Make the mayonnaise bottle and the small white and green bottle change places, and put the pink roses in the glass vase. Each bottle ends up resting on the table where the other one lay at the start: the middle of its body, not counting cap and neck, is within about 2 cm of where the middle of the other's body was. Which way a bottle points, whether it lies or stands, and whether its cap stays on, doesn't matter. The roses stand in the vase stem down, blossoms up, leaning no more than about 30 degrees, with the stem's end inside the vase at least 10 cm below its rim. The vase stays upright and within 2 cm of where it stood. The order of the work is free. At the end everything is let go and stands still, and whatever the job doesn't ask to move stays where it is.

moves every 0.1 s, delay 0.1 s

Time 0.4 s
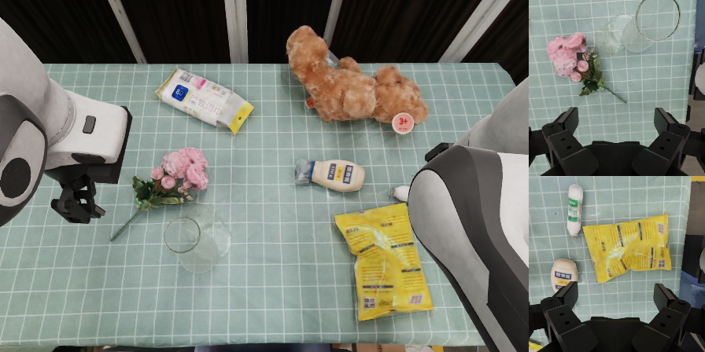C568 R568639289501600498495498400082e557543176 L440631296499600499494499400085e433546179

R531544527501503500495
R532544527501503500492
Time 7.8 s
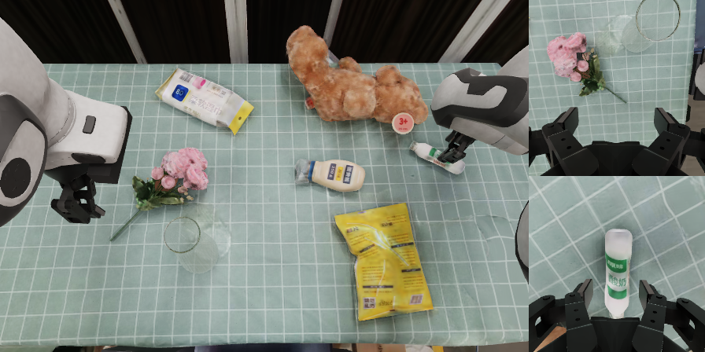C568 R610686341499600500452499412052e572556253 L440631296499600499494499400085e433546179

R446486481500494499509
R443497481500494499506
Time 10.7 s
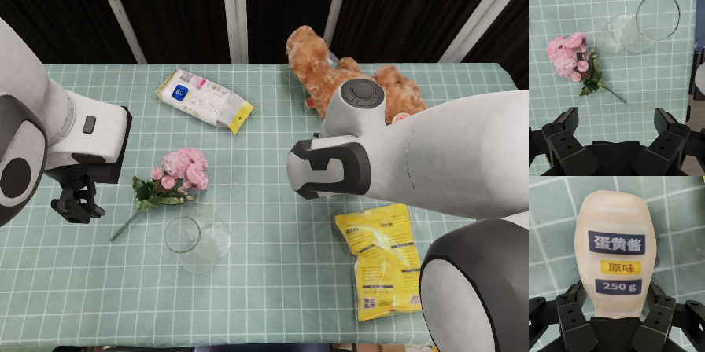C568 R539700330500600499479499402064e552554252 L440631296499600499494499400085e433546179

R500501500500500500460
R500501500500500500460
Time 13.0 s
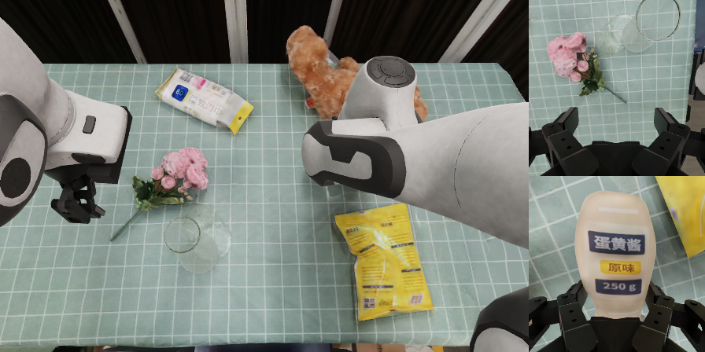C568 R547686329500600499465499406063e555547241 L440631296499600499494499400085e433546179

R552495492500523499490
R553498493500523499490
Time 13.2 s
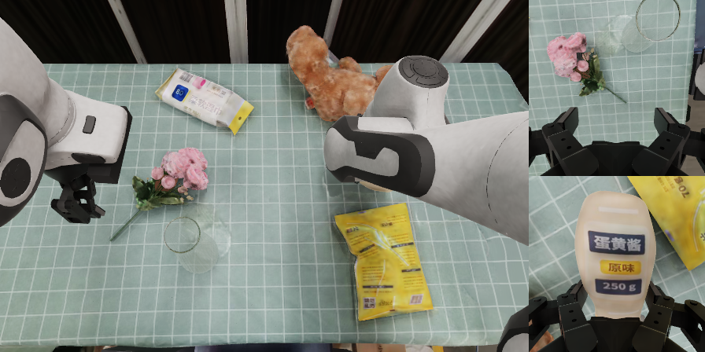C568 R558684327499600500450499413063e558546239 L440631296499600499494499400085e433546179

R553499493500523500490
R553500493500523500490
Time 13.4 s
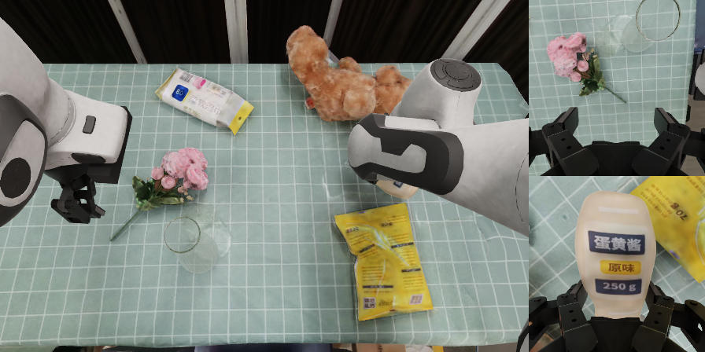C568 R569684326500600500436500423063e560545238 L440631296499600499494499400085e433546179

R553502493500523500490
R547516494500520499490
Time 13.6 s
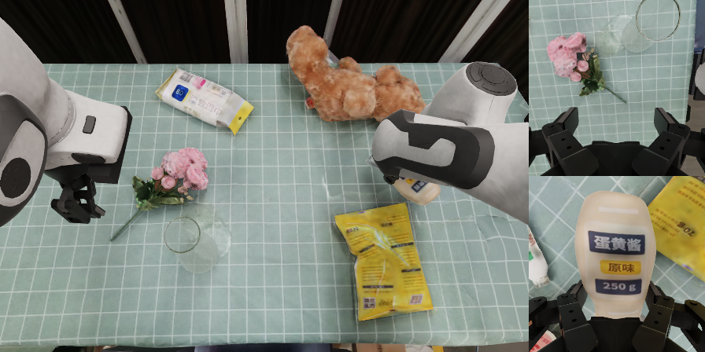C568 R581683324499600500423499436063e563546238 L440631296499600499494499400085e433546179

R541530497500518500490
R523539500500510499490
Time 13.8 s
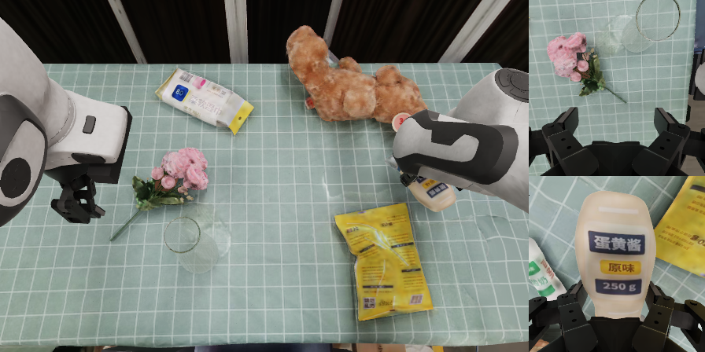C568 R590687323499600500415499448063e565547240 L440631296499600499494499400085e433546179

R509537502500503500490
R497523504
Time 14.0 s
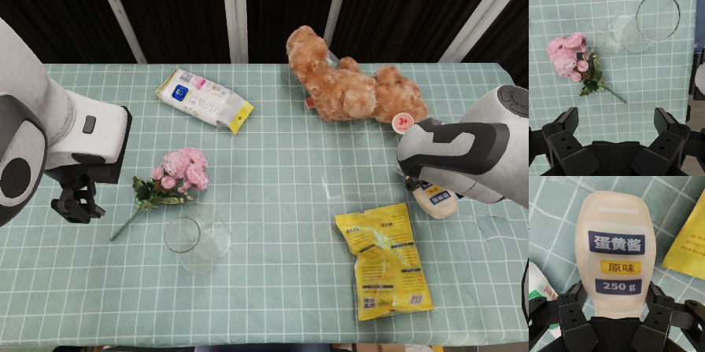C568 R595695322500600499412500453063e566550246 L440631296499600499494499400085e433546179

R499515502
R503506502
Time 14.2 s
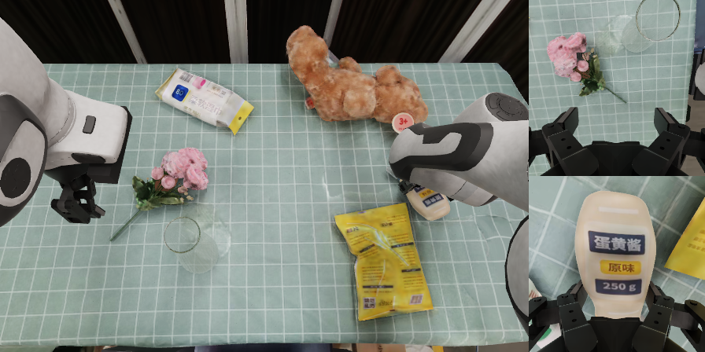C568 R594700323499600499412499453063e566553250 L440631296499600499494499400085e433546179

R501502501
R500502501500500499519
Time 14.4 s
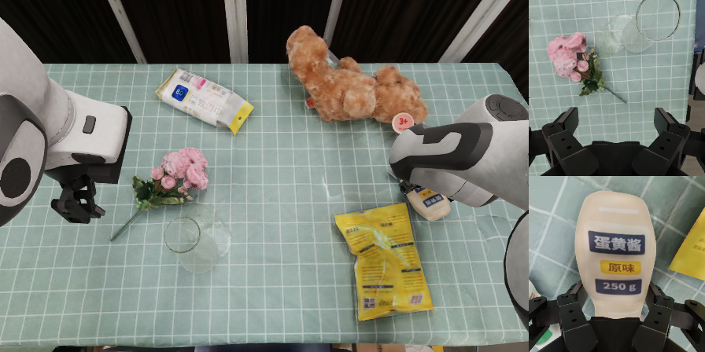C568 R595700323499600500412499453063e567553250 L440631296499600499494499400085e433546179

R500502501500500499519
R500502501500500499519
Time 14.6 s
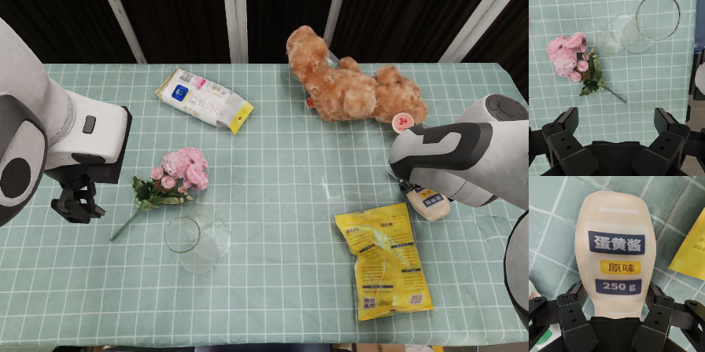C568 R594700323500600500412500453069e567553250 L440631296499600499494499400085e433546179

R501502500500500500513
R501502500
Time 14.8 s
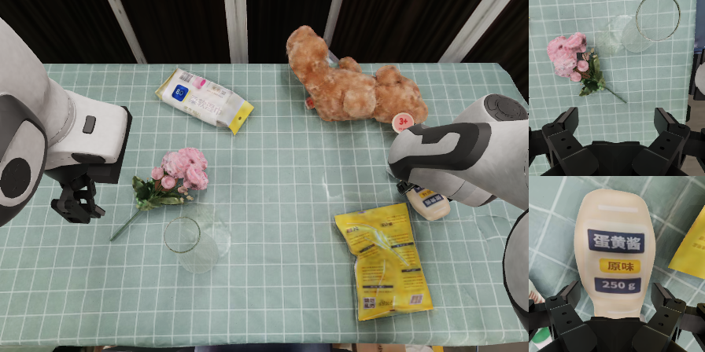C568 R594700323500600500412500453080e566553250 L440631296499600499494499400085e433546179

hold
hold
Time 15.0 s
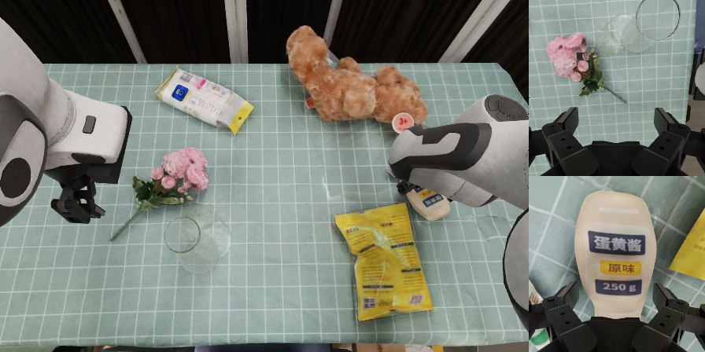C568 R594700323500600500412500453081e567553250 L440631296499600499494499400085e433546179

hold
R500492501
R500483501
R501463500
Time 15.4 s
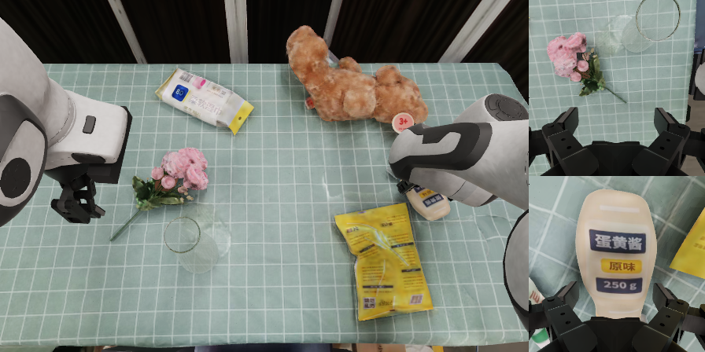C568 R594699323500600500412500453081e566552249 L440631296499600499494499400085e433546179

R502450499499498500500
R512455509499489499494
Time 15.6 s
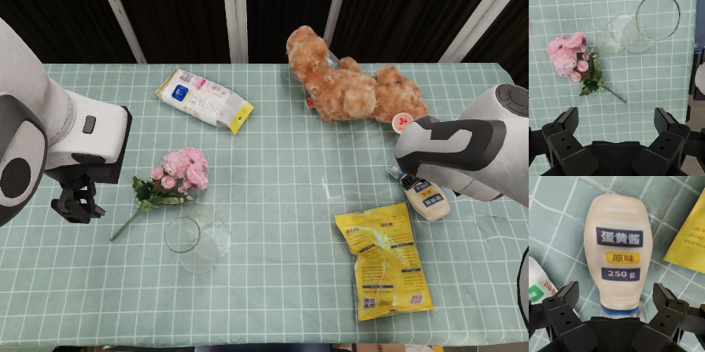C568 R595688324499600501413500452081e566548242 L440631296499600499494499400085e433546179

R521468518499481499494
R529491527499477500489
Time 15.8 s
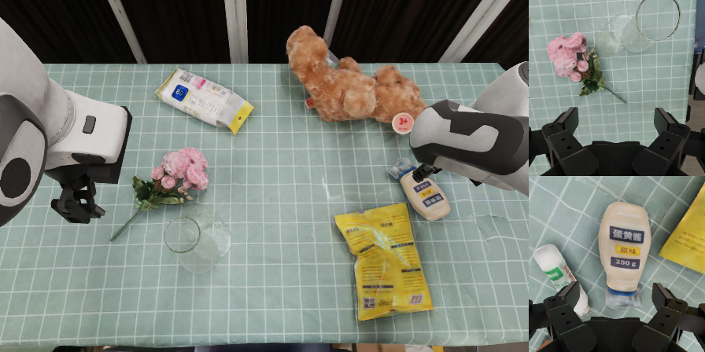C568 R597681326500600501418500443078e566547239 L440631296499600499494499400085e433546179

R529501527499476500493
R524505525499478501490
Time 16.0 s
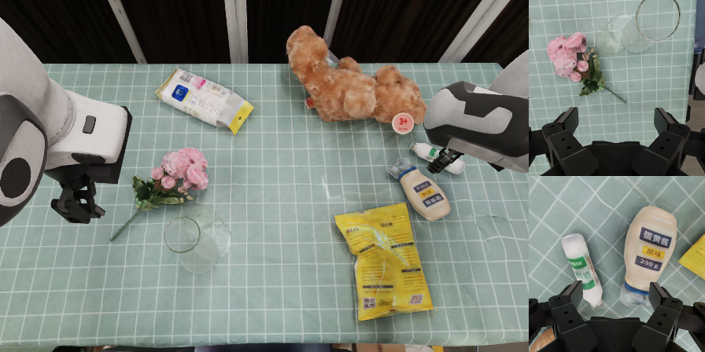C568 R603680332500600500429500429071e568549243 L440631296499600499494499400085e433546179

R521503523499481500495
R515500516499487501495
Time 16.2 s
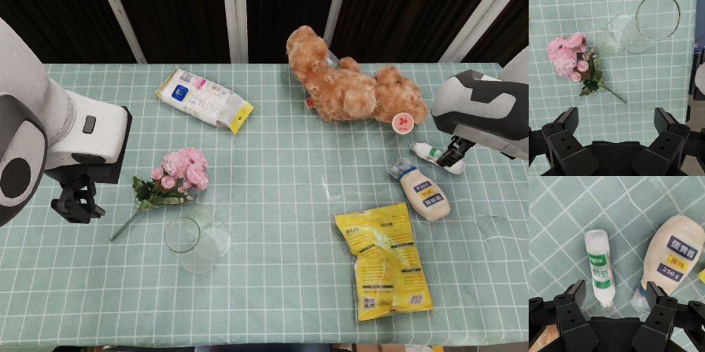C568 R609681338500600500444500417064e570552248 L440631296499600499494499400085e433546179

R511500511500491500500
R503501503500496500500
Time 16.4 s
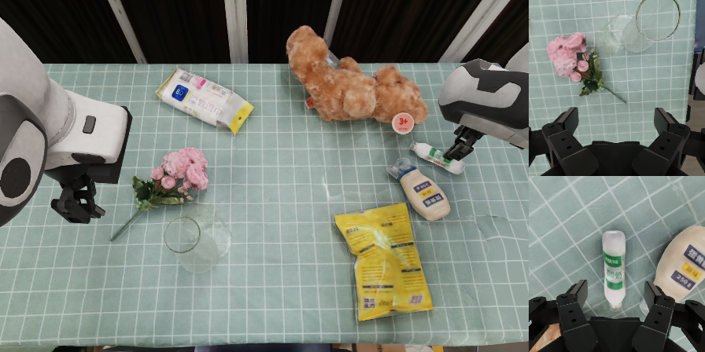C568 R612681340500600500450500413062e571554250 L440631296499600499494499400085e433546179

hold
hold
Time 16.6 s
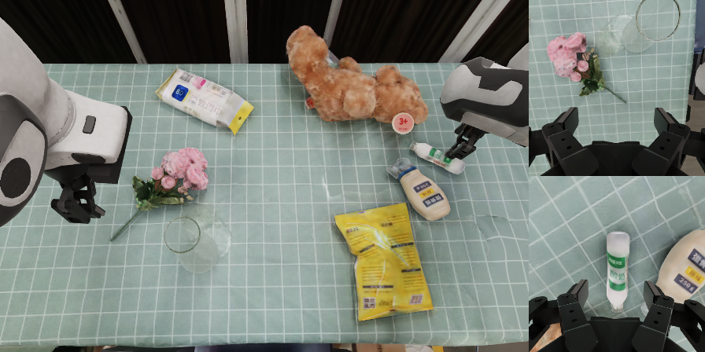C568 R612681341500600500451500413062e572554250 L440631296499600499494499400085e433546179

hold
hold
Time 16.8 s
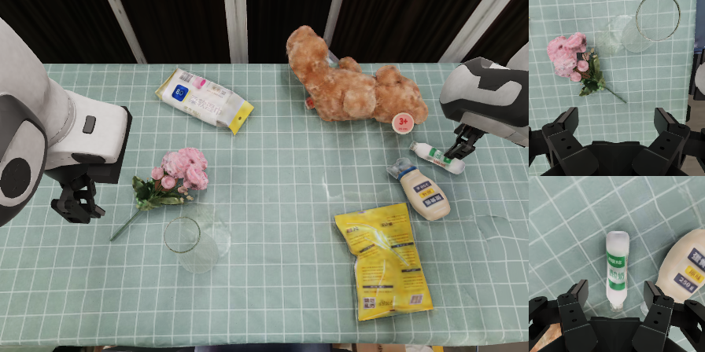C568 R612681341500600500451500413062e572554250 L440631296499600499494499400085e433546179

R500506499
R500513499
R499527500
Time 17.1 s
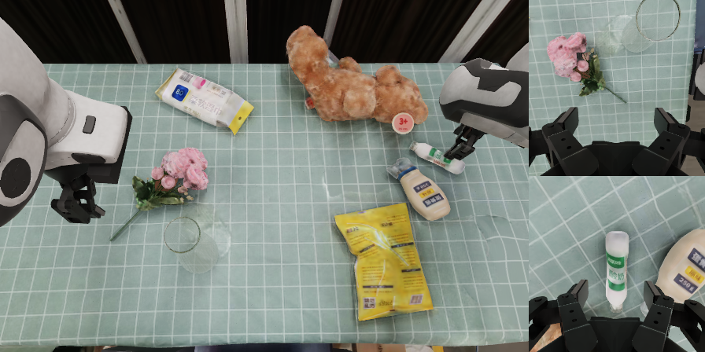C568 R612682340500600500450500413062e572554251 L440631296499600499494499400085e433546179

R499536501
R499536500500499501500
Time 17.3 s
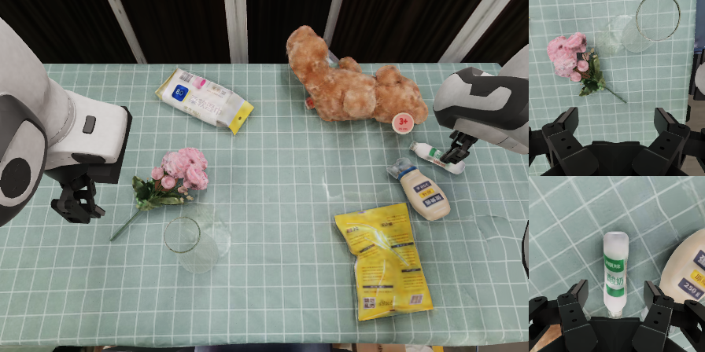C568 R611688340501600500450500413062e572556253 L440631296499600499494499400085e433546179

R500531500
R500520502500499501460
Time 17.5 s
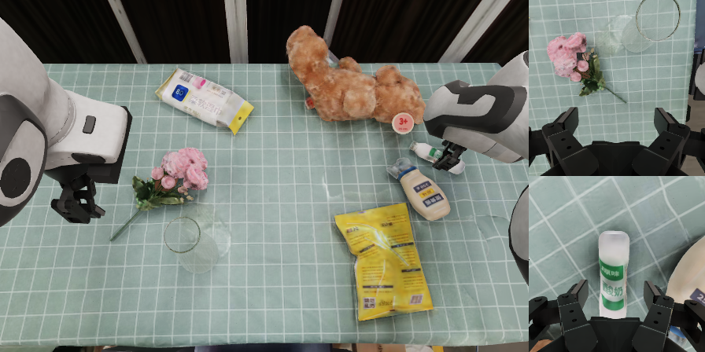C568 R611696340500600499451499413062e573560257 L440631296499600499494499400085e433546179

R500514502500500500460
R500506502500500500460
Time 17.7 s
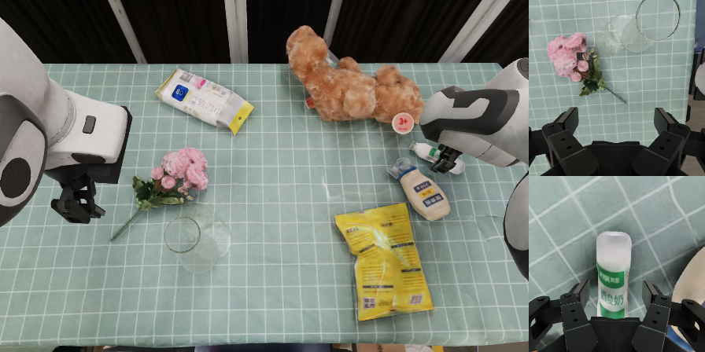C568 R611700340500600499451499413054e574562259 L440631296499600499494499400085e433546179

R500501501501500500460
R500499501500500500460
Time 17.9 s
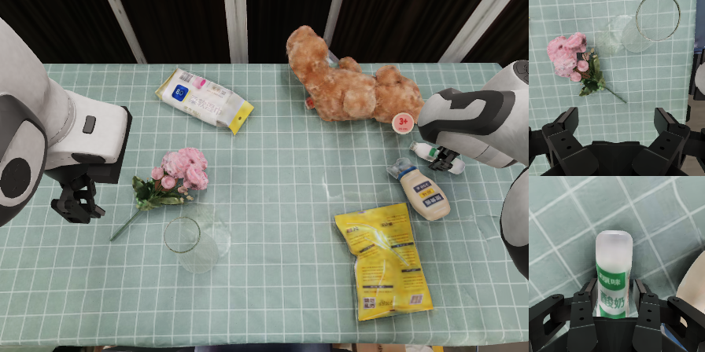C568 R611701340500600500451500413033e574562260 L440631296499600499494499400085e433546179

R500500500500500500467
R500500500500500500467
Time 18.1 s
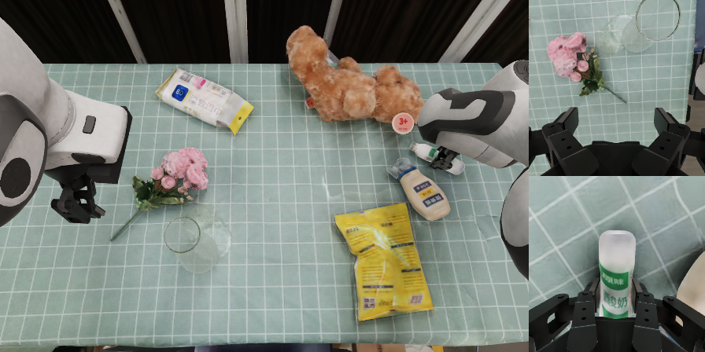C568 R611701340500600500451500413033e574562260 L440631296499600499494499400085e433546179

R500500500500500500467
R500493500
R500487500
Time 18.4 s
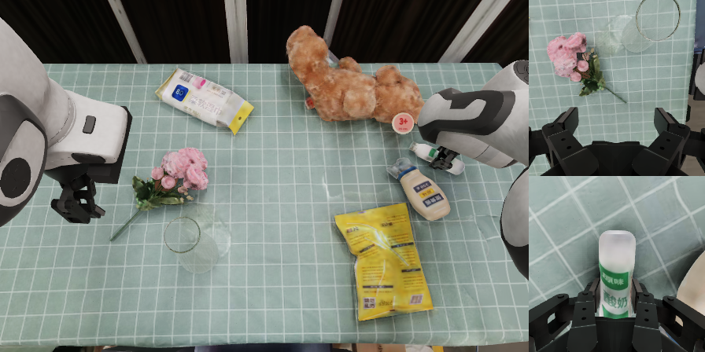C568 R611700340500600500451500413033e574562259 L440631296499600499494499400085e433546179

R500475499
R500469498
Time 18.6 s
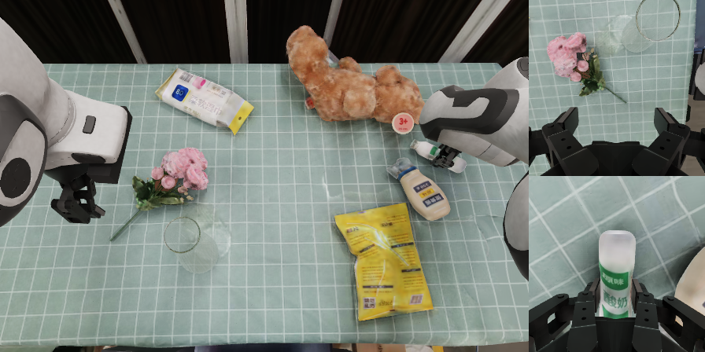C568 R611697341500600500451500413033e574561258 L440631296499600499494499400085e433546179

R500474498
R499483499
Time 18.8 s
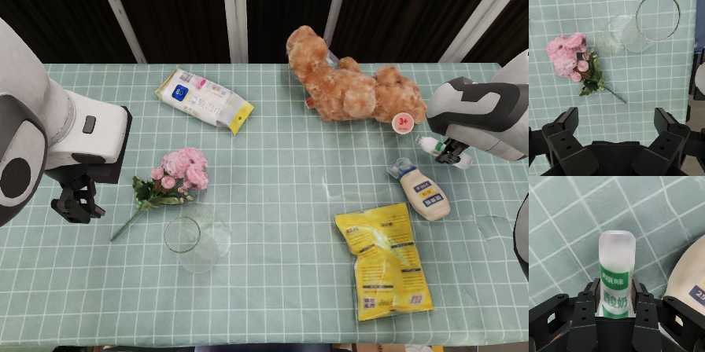C568 R611689341500600500451500413033e573557255 L440631296499600499494499400085e433546179

R500495499
hold
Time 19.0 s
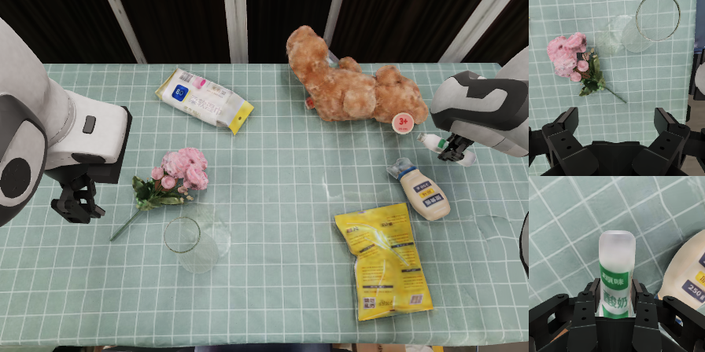C568 R611689340500600500451500413033e573557254 L440631296499600499494499400085e433546179

hold
hold
hold
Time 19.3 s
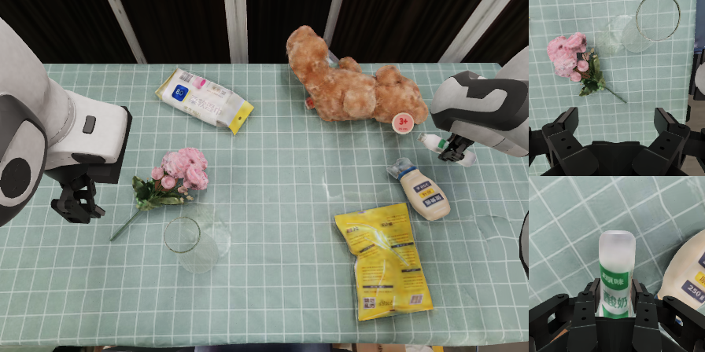C568 R611688340500600500451500413033e573557254 L440631296499600499494499400085e433546179

hold
hold
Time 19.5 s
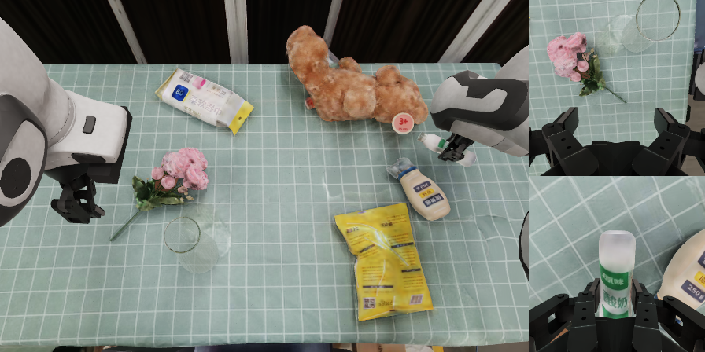C568 R611688340500600500451500413033e573556254 L440631296499600499494499400085e433546179

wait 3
R493497494
R486495488
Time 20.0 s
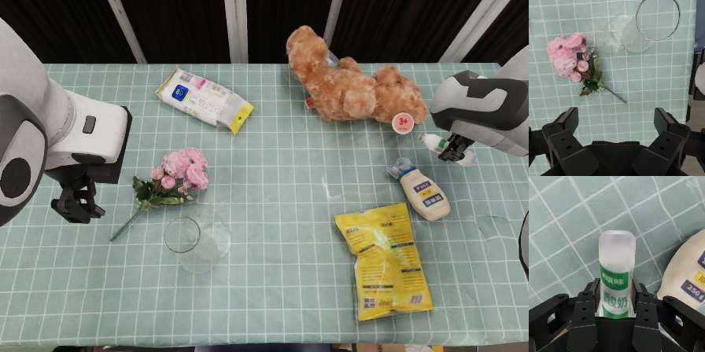C568 R611688340500600500451500413033e572556253 L440631296499600499494499400085e433546179

R468491478
R457490475
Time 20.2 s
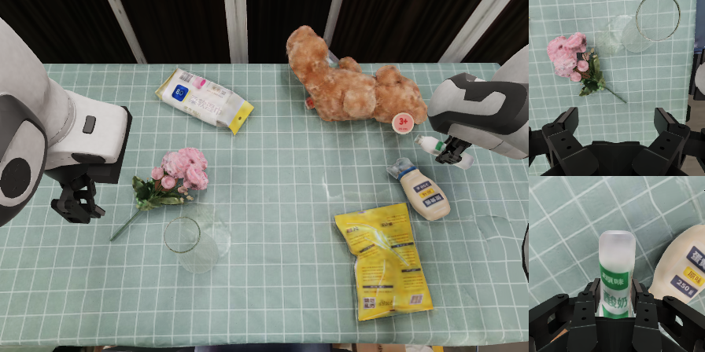C568 R607687337500600499451499413033e571554250 L440631296499600499494499400085e433546179

R445492477
R440495483
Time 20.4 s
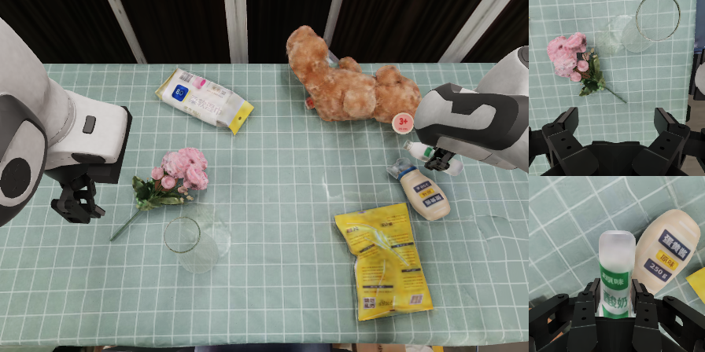C568 R597685332500600499451499413033e567550245 L440631296499600499494499400085e433546179

R438499490
R437501493
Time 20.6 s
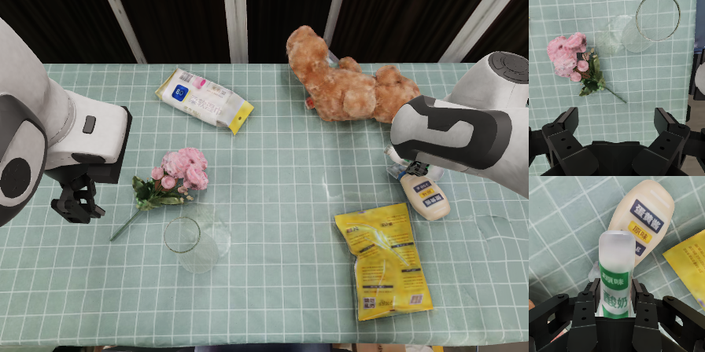C568 R584684329500600499451499413033e564547241 L440631296499600499494499400085e433546179

R438501495
R438500495
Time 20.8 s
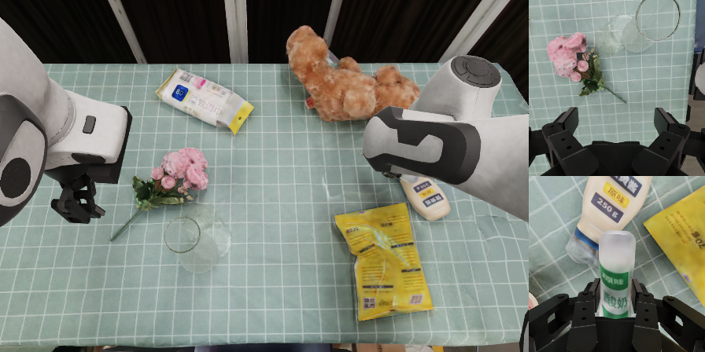C568 R571684327500600499451499413033e561546239 L440631296499600499494499400085e433546179

R443512498
R449524502
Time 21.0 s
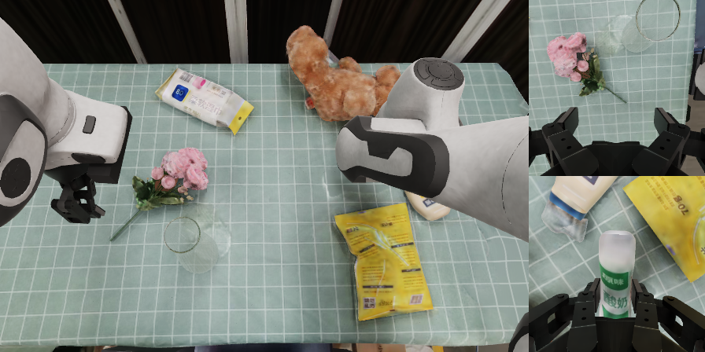C568 R558684326500600499451499413033e558546239 L440631296499600499494499400085e433546179

R471537507
R489540511
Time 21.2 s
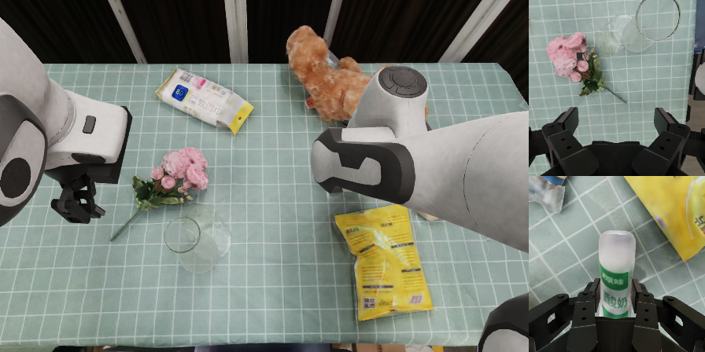C568 R548690326500600499451499413033e555548242 L440631296499600499494499400085e433546179

R502528509
R501518505
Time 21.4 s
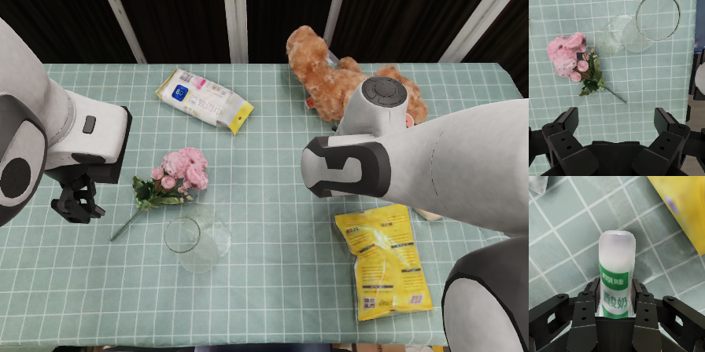C568 R547699328501600499451500413033e553552249 L440631296499600499494499400085e433546179

R498506501
R498502501
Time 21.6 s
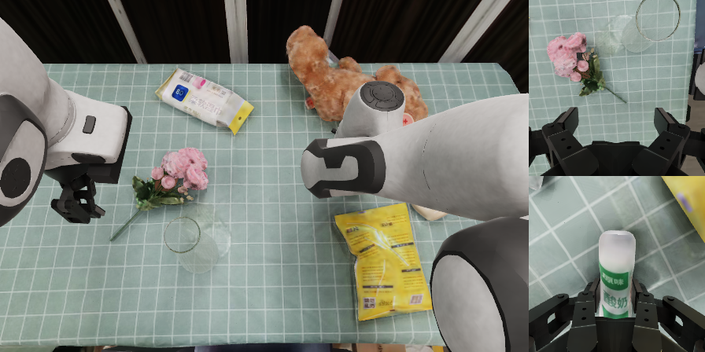C568 R547701328501600499451500413033e553553251 L440631296499600499494499400085e433546179

R499501501500500501519
R499501501500500501519
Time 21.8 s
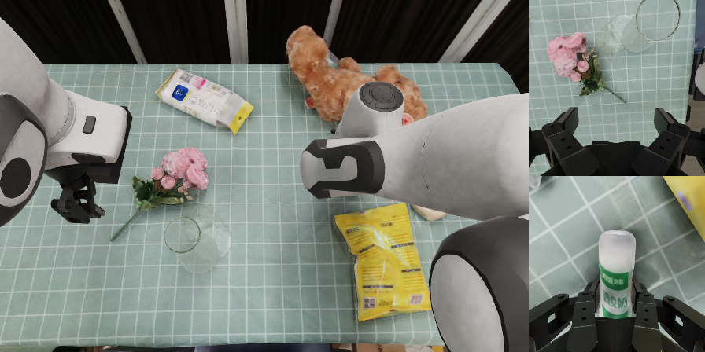C568 R547701329501600499451500413033e553554251 L440631296499600499494499400085e433546179

R500501500500500501519
R500501500500500500513
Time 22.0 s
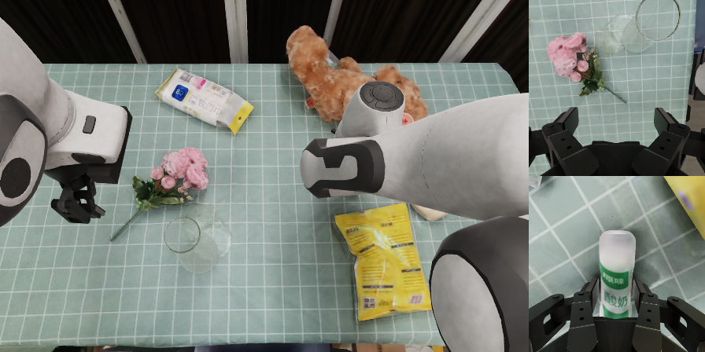C568 R547701329500600499451500413048e553554251 L440631296499600499494499400085e433546179

hold
hold
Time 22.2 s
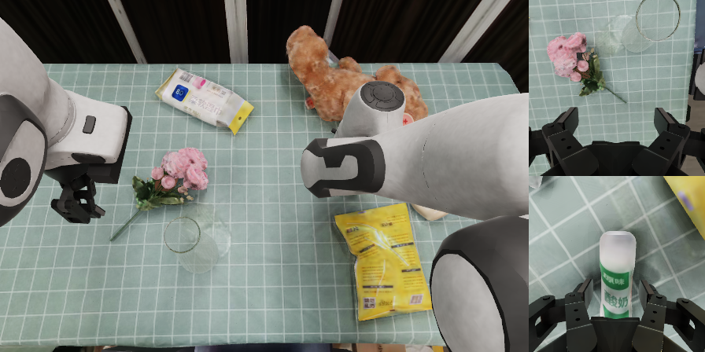C568 R547701329500600499451500413052e553554251 L440631296499600499494499400085e433546179

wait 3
R500493500
R500484500
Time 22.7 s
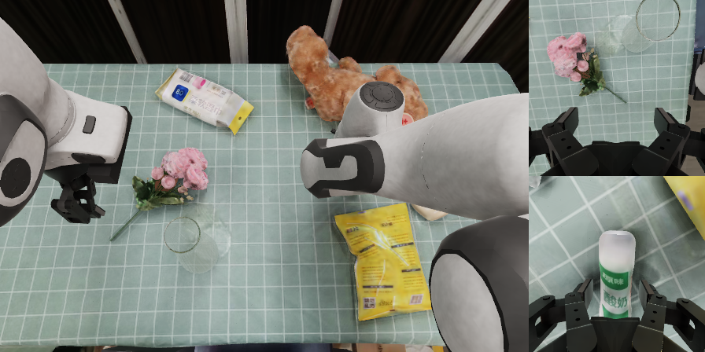C568 R547701329500600499451500413052e553553251 L440631296499600499494499400085e433546179

R500465499500500500533
R500453498500500500533
